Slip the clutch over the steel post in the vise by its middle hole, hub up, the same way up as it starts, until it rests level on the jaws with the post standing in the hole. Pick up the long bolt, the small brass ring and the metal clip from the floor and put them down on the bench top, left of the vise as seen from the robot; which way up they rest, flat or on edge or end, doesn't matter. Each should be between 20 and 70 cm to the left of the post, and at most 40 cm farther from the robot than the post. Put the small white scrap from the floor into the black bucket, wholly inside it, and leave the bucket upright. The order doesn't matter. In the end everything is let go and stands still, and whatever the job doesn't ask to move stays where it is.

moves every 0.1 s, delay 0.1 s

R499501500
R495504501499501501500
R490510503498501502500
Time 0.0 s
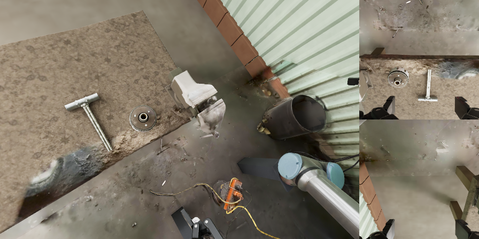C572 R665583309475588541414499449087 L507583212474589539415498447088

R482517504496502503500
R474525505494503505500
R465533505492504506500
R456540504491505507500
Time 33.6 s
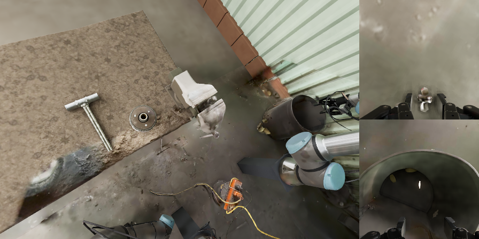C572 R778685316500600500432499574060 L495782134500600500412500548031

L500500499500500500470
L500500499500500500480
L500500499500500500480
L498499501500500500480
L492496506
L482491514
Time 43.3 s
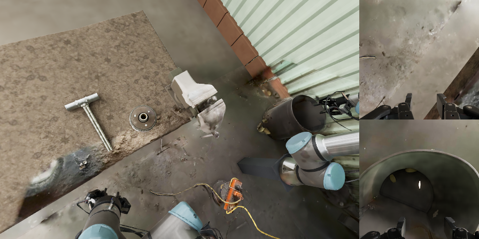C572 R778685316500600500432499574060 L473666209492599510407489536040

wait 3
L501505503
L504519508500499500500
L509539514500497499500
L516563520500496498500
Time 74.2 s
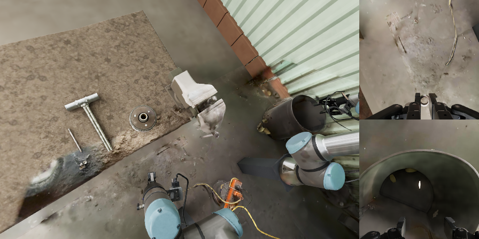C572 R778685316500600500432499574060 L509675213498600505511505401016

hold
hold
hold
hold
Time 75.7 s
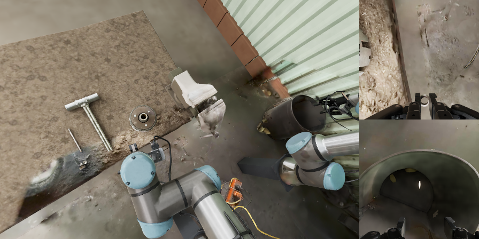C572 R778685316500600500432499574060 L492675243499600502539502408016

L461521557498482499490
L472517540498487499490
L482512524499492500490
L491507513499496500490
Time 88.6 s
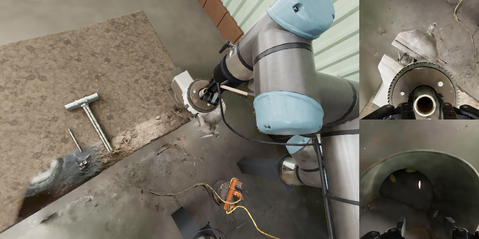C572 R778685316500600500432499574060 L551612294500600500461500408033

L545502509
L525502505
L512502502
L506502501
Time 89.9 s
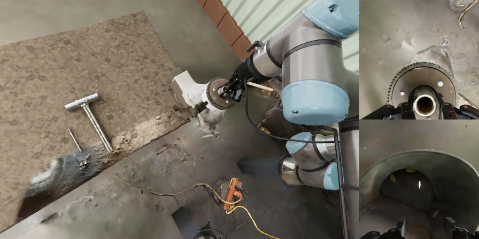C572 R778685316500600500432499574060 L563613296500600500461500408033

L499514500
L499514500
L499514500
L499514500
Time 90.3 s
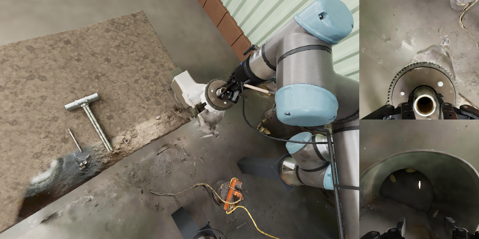C572 R778685316500600500432499574060 L563617296500600500461500408033

L499513500
L499512499
L499511499
L499510499
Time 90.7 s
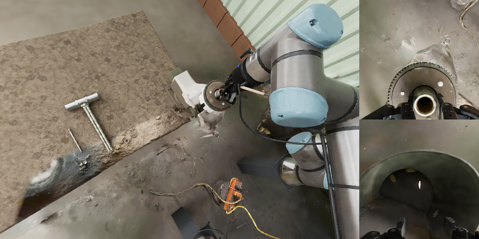C572 R778685316500600500432499574060 L563620296500600499461499408033

L499509500
L499508500
L499506500
L499506500
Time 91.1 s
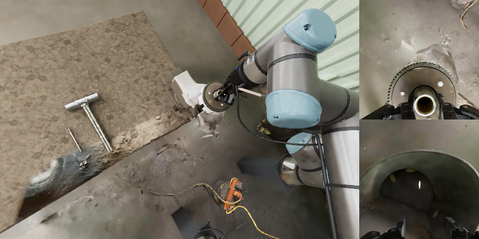C572 R778685316500600500432499574060 L563622296500600500461500408033

L499506500
L500506500
L500506500
L500505500
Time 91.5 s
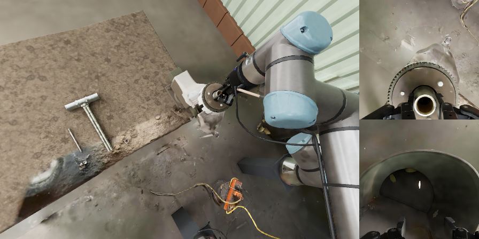C572 R778685316500600500432499574060 L563623296500600500461500408033

L499505500
L499504500
L499504500
L499504500
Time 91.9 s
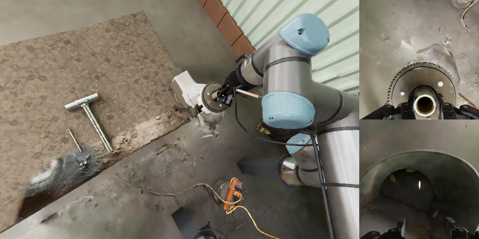C572 R778685316500600500432499574060 L563624296500600500461500408033

L499505500
L499505500
L499505500
L500505499
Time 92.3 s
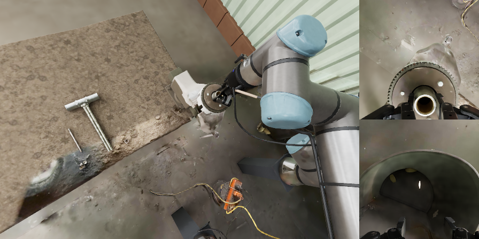C572 R778685316500600500432499574060 L563625296500600500461500408033

L500505499
L500504499
L500503500
hold
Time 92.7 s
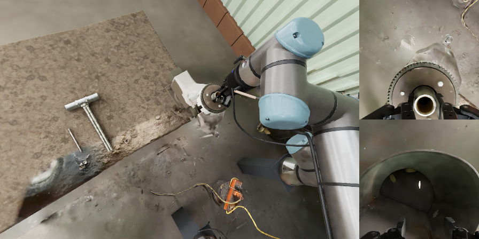C572 R778685316500600500432499574060 L563626296500600499461499408033

hold
hold
L499500500500500500540
L499500500500500500540
L499500500500500500540
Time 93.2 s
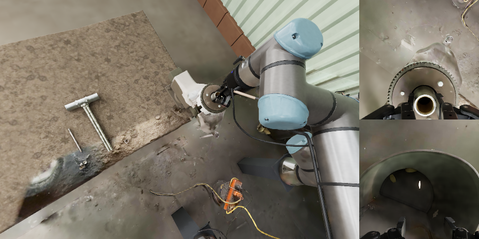C572 R778685316500600500432499574060 L563626296500600500461500408033

L500499500500500500540
L500493500500500500540
L500487499500500500536
L500481499500500500521
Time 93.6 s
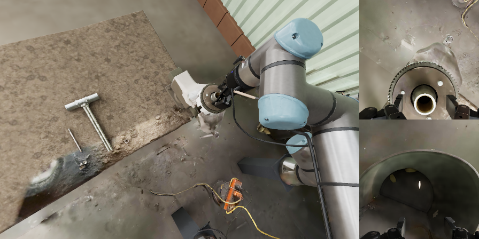C572 R778685316500600500432499574060 L563626296500600500461500408073

L500477499500500500515
L500475500500500500514
L500475500500500500505
L500481500
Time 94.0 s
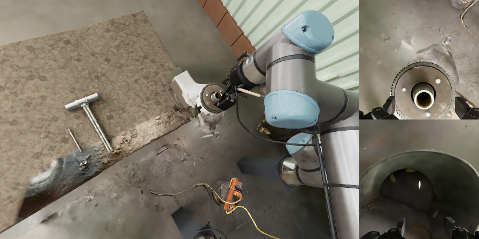C572 R778685316500600500432499574060 L563621296500600500461500408088

L500487499
L500492499
L500495499
L500497499
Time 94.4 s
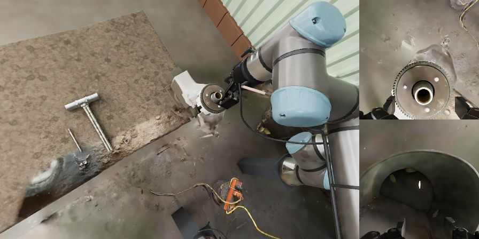C572 R778685316500600500432499574060 L563618296500600499461499408088

L500497500
L500498500
hold
hold
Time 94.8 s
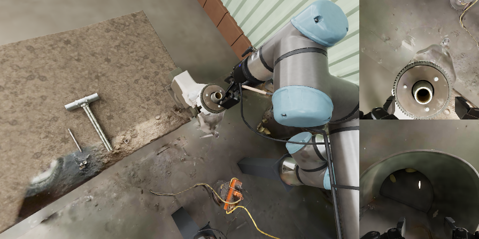C572 R778685316500600500432499574060 L563617296500600500461500408088

hold
hold
hold
hold
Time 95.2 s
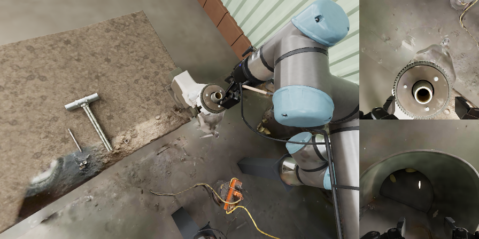C572 R778685316500600500432499574060 L563617296500600500461500408088

hold
hold
hold
hold
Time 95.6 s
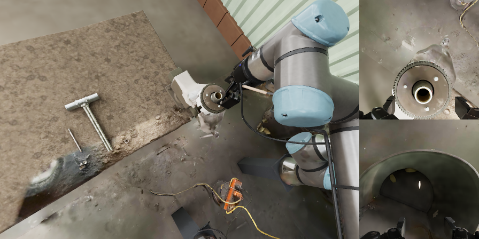C572 R778685316500600500432499574060 L563617296500600500461500408088

hold
hold
hold
hold
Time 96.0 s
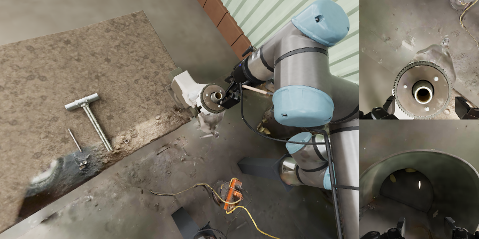C572 R778685316500600500432499574060 L563617296500600500461500408088

done
